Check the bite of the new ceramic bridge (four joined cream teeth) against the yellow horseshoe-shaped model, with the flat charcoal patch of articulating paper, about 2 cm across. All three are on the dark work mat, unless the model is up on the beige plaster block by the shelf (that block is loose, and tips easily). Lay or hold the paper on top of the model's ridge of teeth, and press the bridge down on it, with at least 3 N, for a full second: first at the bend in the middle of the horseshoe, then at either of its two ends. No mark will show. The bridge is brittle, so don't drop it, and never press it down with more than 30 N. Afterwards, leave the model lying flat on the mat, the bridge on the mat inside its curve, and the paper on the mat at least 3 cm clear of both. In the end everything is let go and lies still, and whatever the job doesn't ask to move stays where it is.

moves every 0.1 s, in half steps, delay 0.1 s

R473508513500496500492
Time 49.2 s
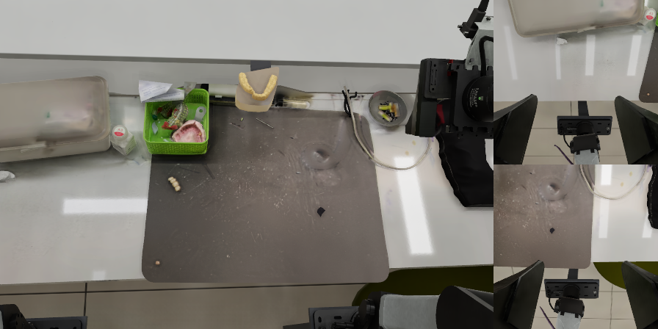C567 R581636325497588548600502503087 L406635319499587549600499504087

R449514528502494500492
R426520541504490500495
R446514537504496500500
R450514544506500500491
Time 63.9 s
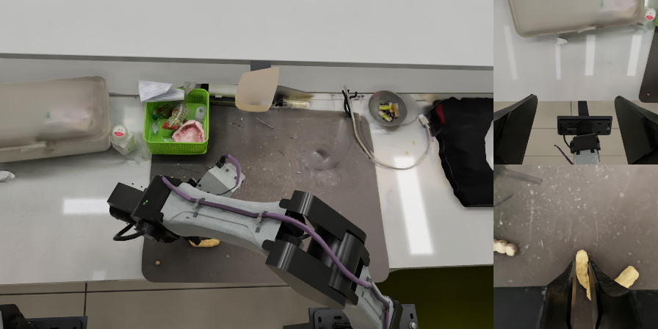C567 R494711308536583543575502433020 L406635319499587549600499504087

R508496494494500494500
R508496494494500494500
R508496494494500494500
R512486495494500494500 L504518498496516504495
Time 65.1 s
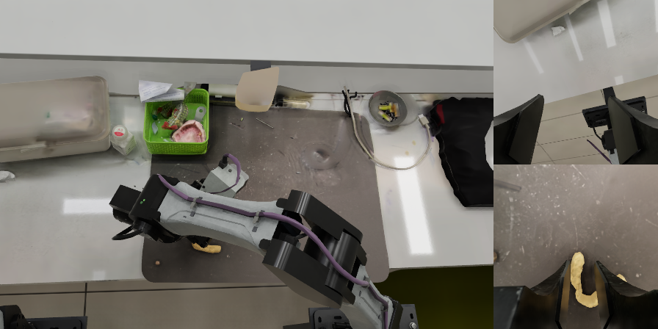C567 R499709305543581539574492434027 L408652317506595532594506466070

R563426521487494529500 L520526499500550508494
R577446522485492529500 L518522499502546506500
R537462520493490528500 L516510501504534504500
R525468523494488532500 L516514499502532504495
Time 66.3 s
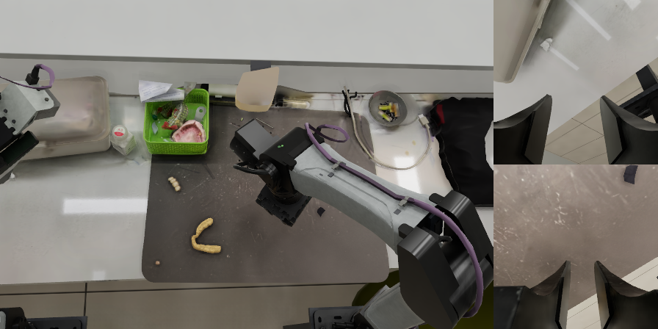C567 R535701307526596510577486438027 L413667316510598518565508424054

R532486534502482532500 L508526496494532510495
R552490535500486534500 L508532494492536510500
R538486538507488528500 L506526494494528510500
R534486536509484528495 L504528496492528510495
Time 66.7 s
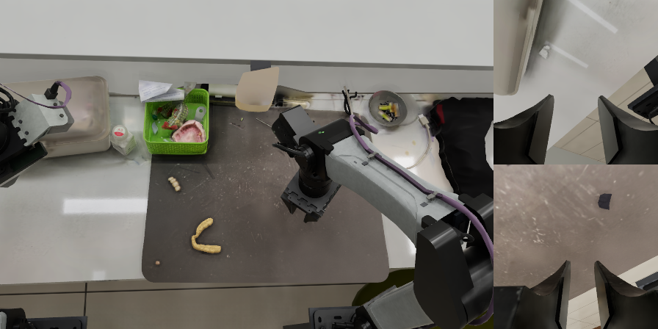C567 R545702308518598501579486440027 L415671316510598515553507416049

R536488538509482528495 L504530496492530510495
R548492538507484528500 L506534496490532510500
R544492538509486524500 L504532494490530510500
R526504535511484521500 L504534494489534512494
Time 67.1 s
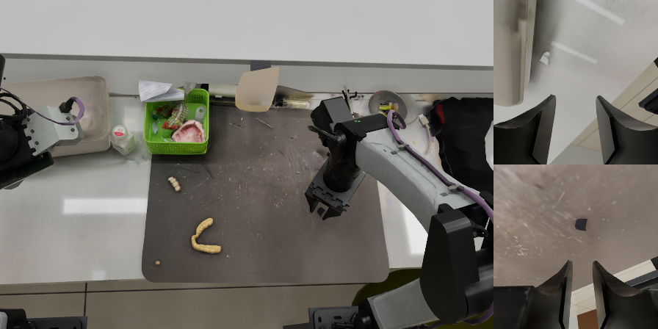C567 R554703310509599495581489442022 L416675316509599512542507410045

R514514533513486517500 L506538494487536511494
R509522530513488515500 L506538492487536511500
R503516530515492513500 L502528494490528510500
R498506534518496511500 L500522494492524510495
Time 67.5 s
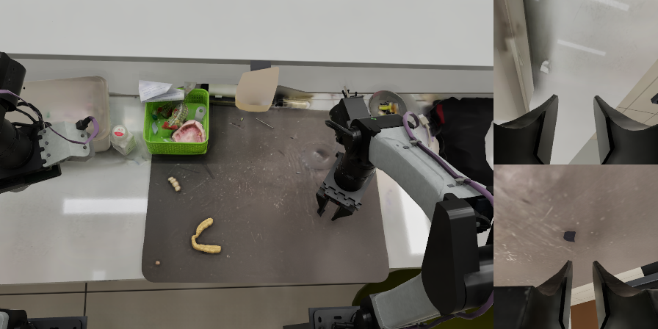C567 R558705309505600491584491447022 L418680315506600507528504404039

R494498536520496509500 L500520496492522510495
R494496536520498509500 L502524492492522510500
R494496534518498507500 L502524490490522508500
R494496532518500507500 L500524490490522508500
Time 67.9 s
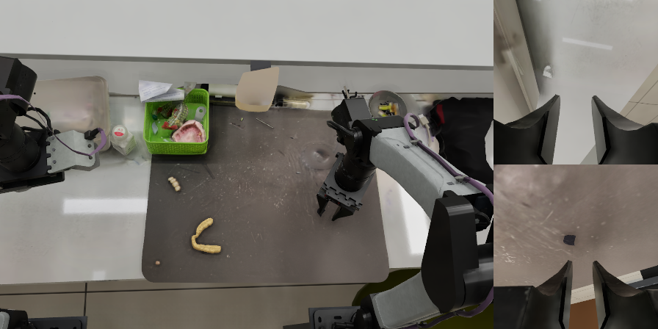C567 R558706310503600492585493448022 L419683315504600505519504402035

R495496530516500507500 L500522492490522508500
R497494522514500505500 L500518492492516508500
R497494516510500502500 L500512492492512506500
R498492510508500502500 L498506492494508506500
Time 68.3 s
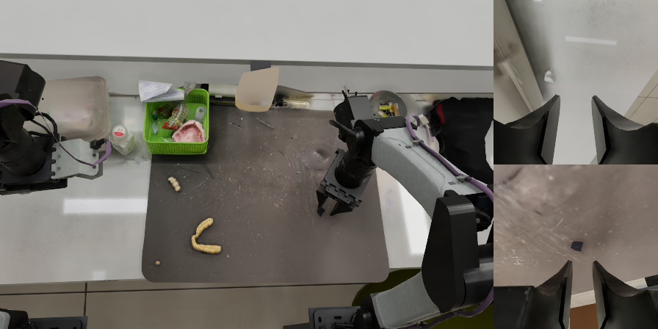C567 R558707313501600496585497448022 L419685315503600503511502401035

R498492506 L498506490494506506500
R500492502 L498506490494506506500
R500496500 L499506488492506504500
L496504490494504504500
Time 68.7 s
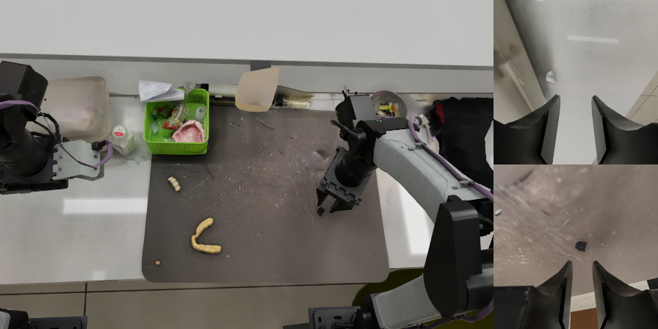C567 R557706314500600500585500448022 L419686316502600503509503400035

L496502490494502502500
L498500490
L498500490
L498500490
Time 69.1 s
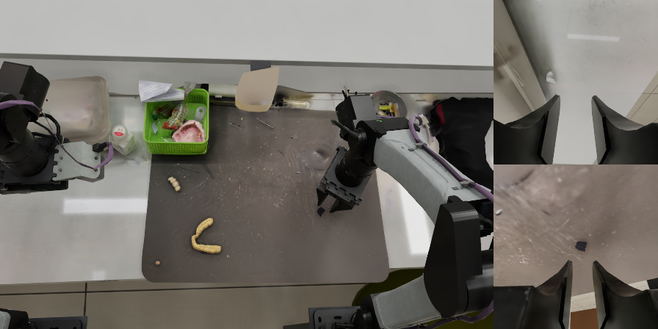C567 R557706314500600500585500448022 L419686316501600502508502400035

L498500490
L498500492
L500500494
hold
hold
